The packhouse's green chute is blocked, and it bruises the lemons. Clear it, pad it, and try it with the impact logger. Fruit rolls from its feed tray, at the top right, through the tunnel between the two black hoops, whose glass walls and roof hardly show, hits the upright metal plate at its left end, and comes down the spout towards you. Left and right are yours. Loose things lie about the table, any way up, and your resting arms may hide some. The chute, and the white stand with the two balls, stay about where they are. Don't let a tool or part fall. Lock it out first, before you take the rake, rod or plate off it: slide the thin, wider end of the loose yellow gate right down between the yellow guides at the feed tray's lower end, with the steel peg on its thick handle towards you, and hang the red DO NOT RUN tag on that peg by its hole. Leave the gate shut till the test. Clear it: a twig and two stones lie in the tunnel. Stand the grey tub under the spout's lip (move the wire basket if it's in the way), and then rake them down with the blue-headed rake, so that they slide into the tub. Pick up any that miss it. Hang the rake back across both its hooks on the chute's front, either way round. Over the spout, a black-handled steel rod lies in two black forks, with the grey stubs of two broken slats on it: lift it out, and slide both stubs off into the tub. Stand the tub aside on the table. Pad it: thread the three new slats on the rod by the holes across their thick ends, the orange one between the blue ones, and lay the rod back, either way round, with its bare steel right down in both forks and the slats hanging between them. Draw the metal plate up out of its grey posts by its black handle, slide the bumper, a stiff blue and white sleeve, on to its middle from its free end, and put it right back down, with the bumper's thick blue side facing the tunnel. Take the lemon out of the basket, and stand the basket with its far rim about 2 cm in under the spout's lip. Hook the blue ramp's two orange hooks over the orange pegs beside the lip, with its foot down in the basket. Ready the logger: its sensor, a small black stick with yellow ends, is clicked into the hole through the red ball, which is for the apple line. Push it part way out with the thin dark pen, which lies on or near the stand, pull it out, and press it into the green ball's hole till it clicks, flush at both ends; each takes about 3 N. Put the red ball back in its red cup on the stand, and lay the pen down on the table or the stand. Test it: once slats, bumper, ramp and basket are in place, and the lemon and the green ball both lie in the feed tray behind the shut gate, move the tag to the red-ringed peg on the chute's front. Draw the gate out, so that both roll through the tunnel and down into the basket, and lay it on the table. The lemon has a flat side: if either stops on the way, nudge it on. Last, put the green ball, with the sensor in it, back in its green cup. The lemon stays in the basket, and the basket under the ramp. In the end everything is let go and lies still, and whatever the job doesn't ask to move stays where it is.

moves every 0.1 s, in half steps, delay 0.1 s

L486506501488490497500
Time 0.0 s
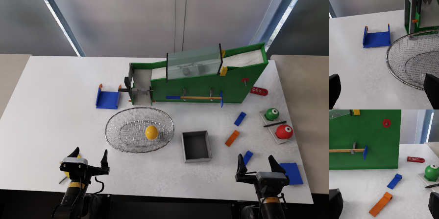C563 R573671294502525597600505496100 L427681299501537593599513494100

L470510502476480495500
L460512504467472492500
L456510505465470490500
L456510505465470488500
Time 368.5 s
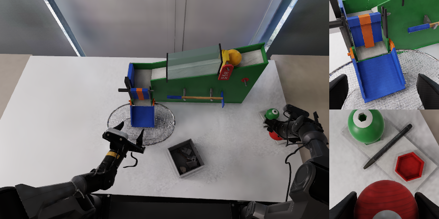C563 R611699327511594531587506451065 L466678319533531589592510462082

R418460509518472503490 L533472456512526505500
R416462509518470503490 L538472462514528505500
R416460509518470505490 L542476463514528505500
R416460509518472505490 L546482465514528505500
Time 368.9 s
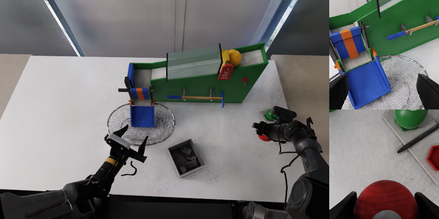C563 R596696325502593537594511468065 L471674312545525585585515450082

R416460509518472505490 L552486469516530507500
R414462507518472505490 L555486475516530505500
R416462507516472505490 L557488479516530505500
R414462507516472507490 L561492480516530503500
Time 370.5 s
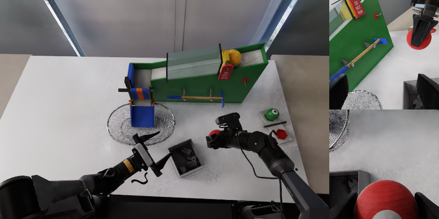C563 R538684316461584538589525538065 L495672302578514561553535423082

R409448513521474511490 L504494502
R409448515521476511490 L502496502
R409450515519476511490
R407452518519476513490
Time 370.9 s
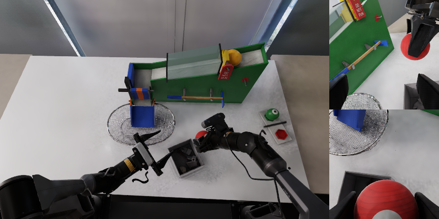C563 R524680313451580535580525554065 L496671303579513561554535423082

R413454517517478513490
R435460520515486511490
R443462519515490509490
R447464519515490509490
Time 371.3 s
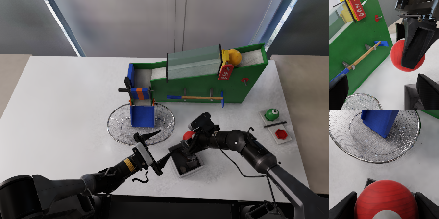C563 R513677312445577531572526565065 L496671303579513561554535423082

R449464521513492509490
R455464521513492509490
R461466520513496509490
R465466520511496509490
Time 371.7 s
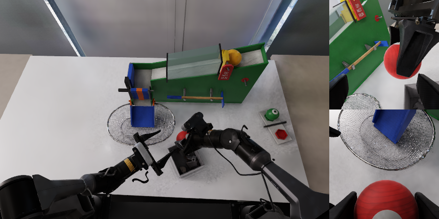C563 R507676311441576528566525570065 L496671303579513561554535423082

R467468520511498509490
R469468522510498507490
R469468520510498507490
R471468520508500508490
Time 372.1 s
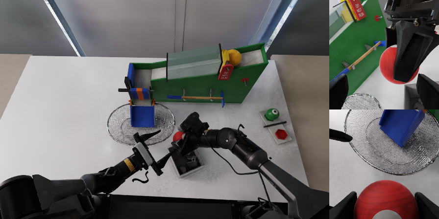C563 R504675311439575527563525573065 L496671303579513561554535423082

R477470521508500508490
R483472521508502508490
R485474521508502508490
R487474519506504508490
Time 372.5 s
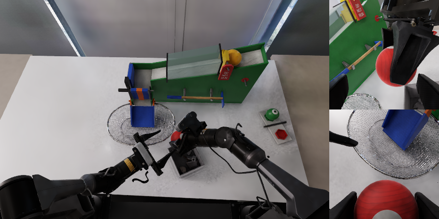C563 R503675311439575526562525574065 L496671303579513561554535423082

R487474519506504508490
R487474519506504508490
R489478517506504506490
R493486512504504504490
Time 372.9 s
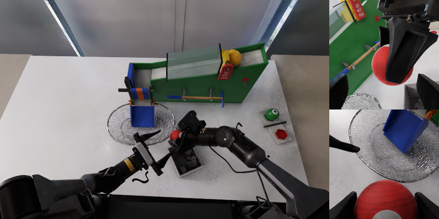C563 R501673313437573528562525574065 L496671303579513561554535423082

R496494508
R500498504
hold
hold
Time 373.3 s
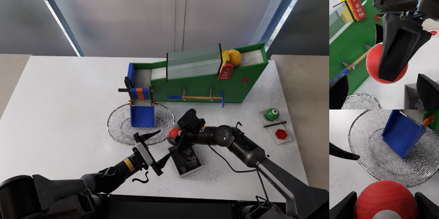C563 R501672313437572530563524574065 L496671303579513561554535423082

hold
L523504511
L539504520
L547504523
L543500519
L531500514
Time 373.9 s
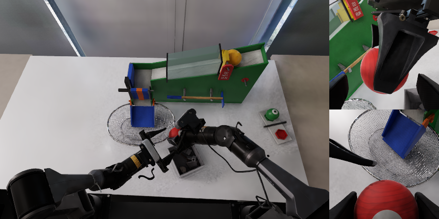C563 R501672313437572530563524574065 L503673307579514560553534423082

L523498513
L519498513
L517498513
L515498513
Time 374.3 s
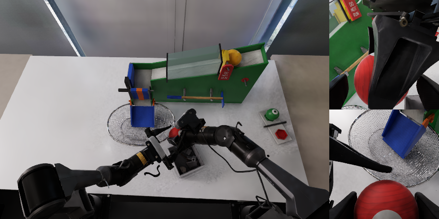C563 R501672313437572530563524574065 L506673308579514560553534423082

L515498511
L515498511
L511500511
L506500508
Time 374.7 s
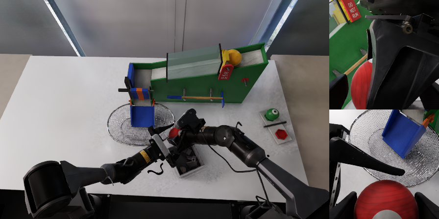C563 R501672313437572530563524574065 L509673310579513560554534423082

L502500504
hold
hold
L500498500500498498472
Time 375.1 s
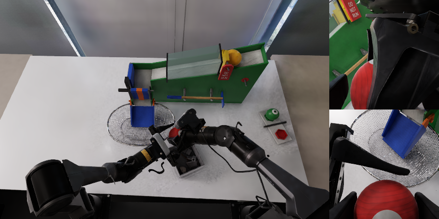C563 R501672313437572530563524574065 L509673311578513561554534423076

L500498500500498498472
L500498500500498498484
L500498500502498498490
L500498500502500498490
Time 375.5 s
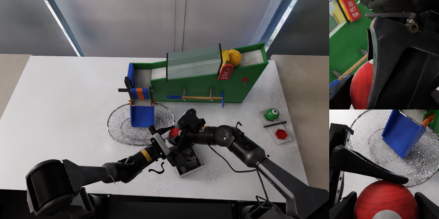C563 R501672314437572530563524574065 L509673311578513561554535423066

L500498500500500500490
hold
hold
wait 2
R500500500500500500517
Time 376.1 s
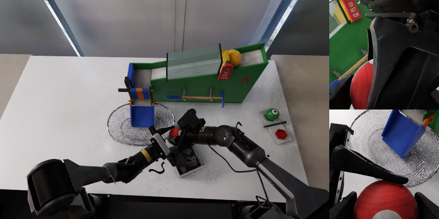C563 R501672314437572530563524574065 L509673311578513561554535423066

R500500500500500500517
R500500500500500500511
L500494500
L500494500
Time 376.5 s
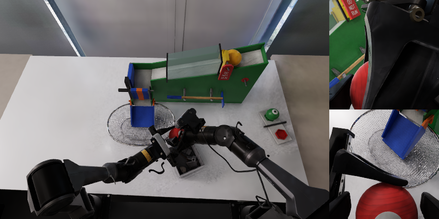C563 R501671314437572530563524574081 L509674311578514561554535423066

L500494500
R521482491 L500496500
R541462482
R541460480
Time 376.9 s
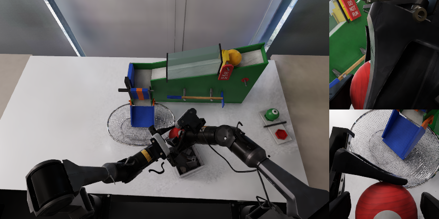C563 R503668313437571530563525574081 L509673311578514561554534423066

R557468475498508498460
R571478474498514496460
R569486476498516496460
R575508473496524494474
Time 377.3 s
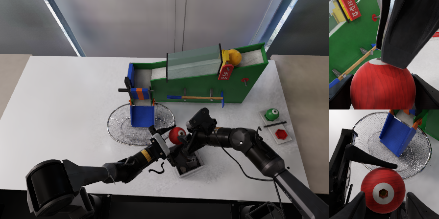C563 R512662310438571534567524570034 L509673311578514561554534423066

R581524473494530492487
R577530479494530492500
R579530487494534494500
R584530493496540494500
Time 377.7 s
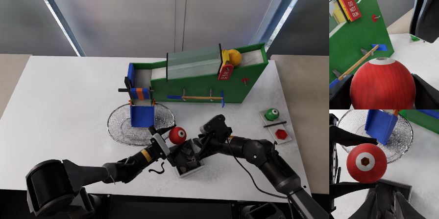C563 R523665306446574541578525558021 L509673311578514561554535423066

R568524496498534494500
R572526502498538494500
R581530507496542494500
R589534513496548494500
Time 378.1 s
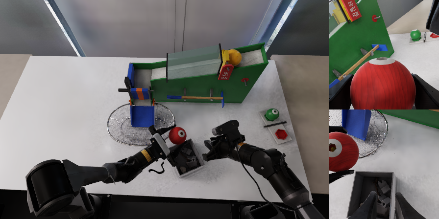C563 R535669306457576549588524540021 L509673311578513561554535423066

R589534519496550494500
R586536525496550492500
R584536529496550492500
R582536533496550492500
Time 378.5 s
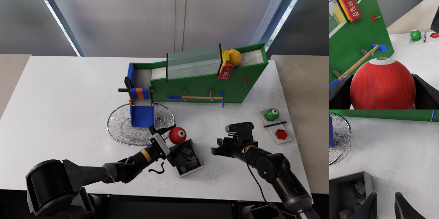C563 R548673310474578557596523513021 L509673311578513561554535423065

R580538535494552492500
R578538535494552492500
R578538535494552492500
R580538535494550492500
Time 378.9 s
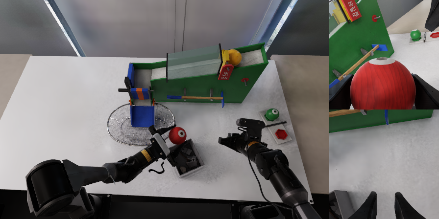C563 R560679316493581559597519484021 L509673311578513561554535423065

R580538535494550492500
R578534535496550494500
R576530538496550494500
R576526539498548494500
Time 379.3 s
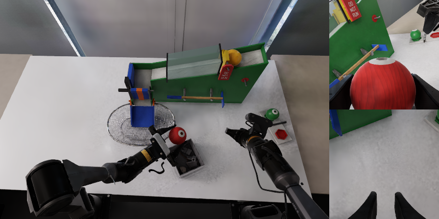C563 R573685321512583554589515457021 L509673311578513561554535423065

R576526539498548492500
R578528537496548492500
R578528535494550492500
R582530531494552492500
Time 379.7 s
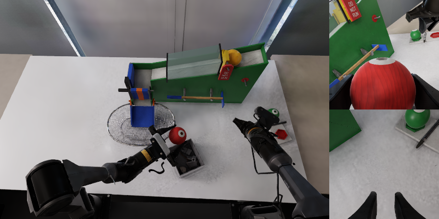C563 R585689328528583548574513434021 L509673311578513561554535423065

R582530527491552490500
R582530525491552490500
R584530525491550490500
R561520512494534492500
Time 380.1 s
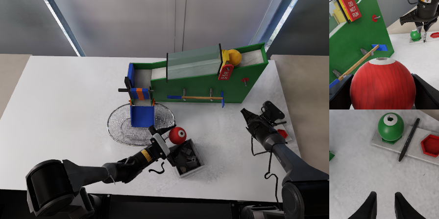C563 R596694334542584535554509416021 L509673311578513561554535423065

R557518511494532492500
R553518509494532492500
R555518511494532492500
R542512503494522494500
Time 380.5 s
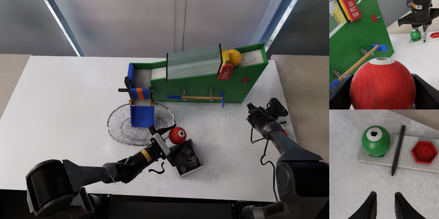C563 R603697337548584526539507408021 L509673311578513561554535423065

R538510500494518494500
R536508500494518494500
R534510500494518494500
R532510498494518494500
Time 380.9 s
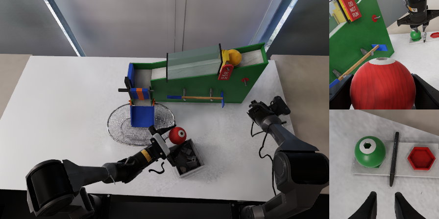C563 R607698339551583521531505405021 L509673311578513561554535423065

R528510496494516496500
R528510494494516496500
R528510494494514496500
R526510494494514496500
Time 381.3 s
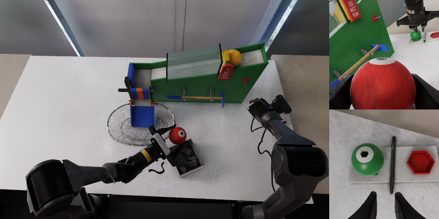C563 R610699340553583517525504403021 L509673311578513561554535423065

R521506491494510496500
R515504489494508496500
R513504487496506498500
R511504489496504498500
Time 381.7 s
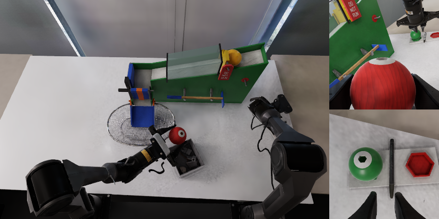C563 R611700340554583515522504403021 L509673311578513561554535423065

R511504489496504498500
R511504489496504496500
R509504489
R508502492
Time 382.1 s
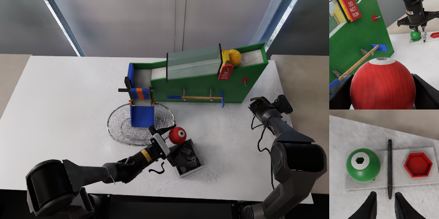C563 R612700339554583513520503402021 L509673311578513561554535423065

R506500496
R504500498
hold
hold
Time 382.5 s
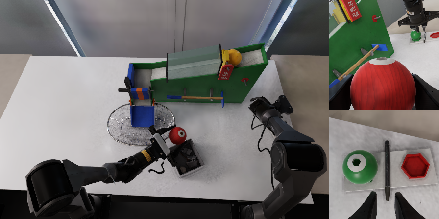C563 R613700339555582513520502402021 L509673311578513561554535423065

hold
hold
R516524501
R528542502
R530544504
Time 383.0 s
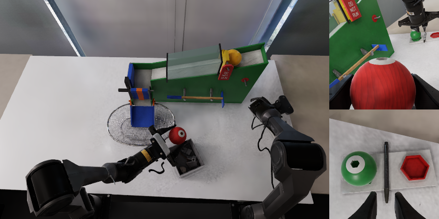C563 R615703339556582512519501402021 L509673311578513561554535423065

R524542507
R521534509
R517532509
R515528509
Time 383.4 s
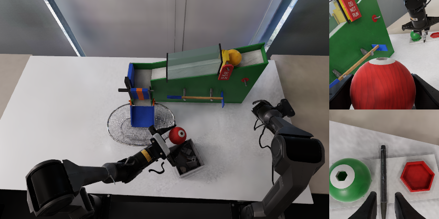C563 R620709339556582511519501402021 L509673311578513561554535423065

R508520508
R506518508
R504516508
R506516508
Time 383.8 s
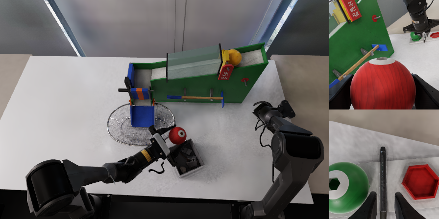C563 R622712339556582511519500402021 L509673311578513561554535423065

R506516508
R506516508
R502510508
R500506508
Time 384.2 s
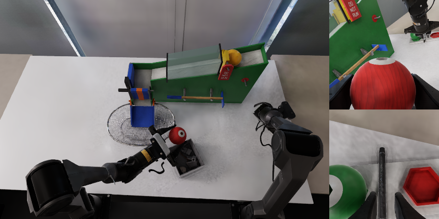C563 R623714339556582511519500402021 L509673311578513561554535423065

R498502508
R496502508
R496500508
R496500508502496502479
R496500506502498502479
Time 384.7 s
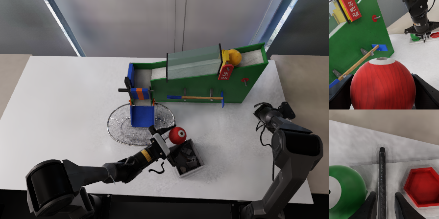C563 R623715340556582512520501402007 L509673311578513561554535423065

R498500504502498502493
hold
hold
hold
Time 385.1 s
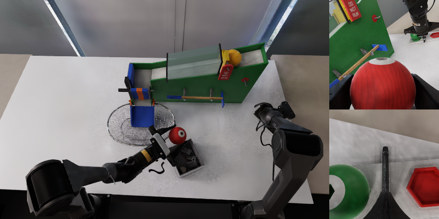C563 R623715340555583513520502402000 L509673311578513561554535423065

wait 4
R500498500500500500520
R500498500500500500520
R500498500500500500514
hold
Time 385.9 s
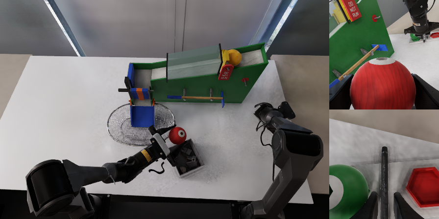C563 R623715340555583513520502402020 L509673311578513561554534423065

hold
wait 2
R484480497
R470460496
R459446490
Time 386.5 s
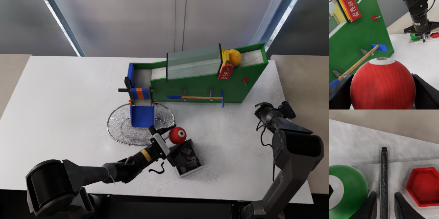C563 R622712340555583514520503402020 L509673311578513561554534423065

R455444487
R455444483
R457446481
R471464484
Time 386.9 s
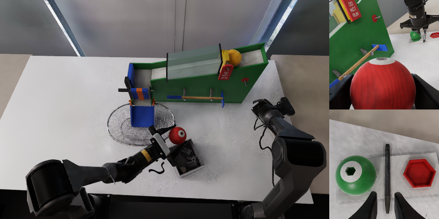C563 R615703339555582514520503402020 L509673311578513561554534423065

R485482489
R494494494
R498498496
R498498498
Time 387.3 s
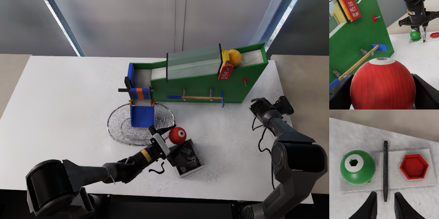C563 R613701338555583513520502402020 L509673311578513561554534423065

hold
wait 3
R516524505
R531544508
R533550510
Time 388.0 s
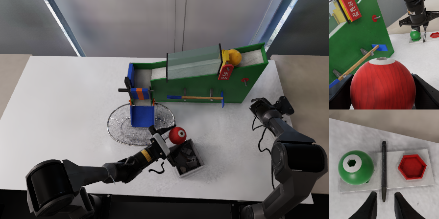C563 R614702338555582512520501402020 L509673311578513561554534423065

R537556510
R533552508
R528548506
R524540507
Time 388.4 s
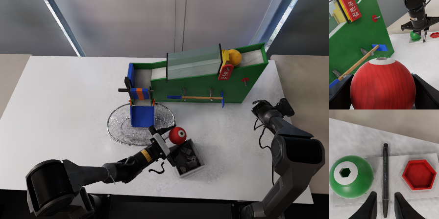C563 R619709340555582513520501402020 L509673311578513561554534423065

R520532505
R518528505
R516526505
R516526505
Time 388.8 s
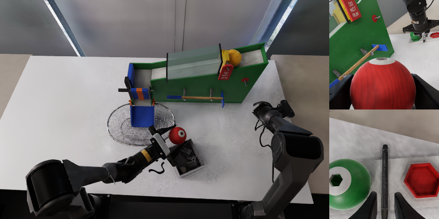C563 R621713340555582512521501402020 L509673311578513561554534423065

R516526505
R516524507
R514520507
R510516505
